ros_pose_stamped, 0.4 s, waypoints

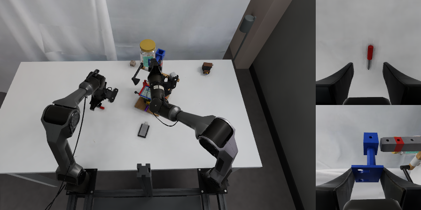R 444 -30 300, 100 10 0, 0 3 -100, 42. L 385 258 77, 11 20 -97, -96 28 -5, 52. Camera -142 -38 951, 50 -1 -87, -1 -100 1
right_pose: {position: {x: 0.4436, y: -0.0302, z: 0.3001}, orientation: {x: -0.517, y: 0.482, z: -0.467, w: 0.531}}
right_gripper: {position: 0.0418}
left_pose: {position: {x: 0.3852, y: 0.2581, z: 0.0768}, orientation: {x: -0.600, y: 0.792, z: 0.046, w: 0.102}}
left_gripper: {position: 0.0519}

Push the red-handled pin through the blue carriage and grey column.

right_pose: {position: {x: 0.4447, y: -0.0283, z: 0.2989}, orientation: {x: -0.518, y: 0.474, z: -0.476, w: 0.530}}
right_gripper: {position: 0.0000}
left_pose: {position: {x: 0.3832, y: 0.2525, z: 0.0701}, orientation: {x: -0.567, y: 0.815, z: 0.083, w: 0.090}}
left_gripper: {position: 0.0524}
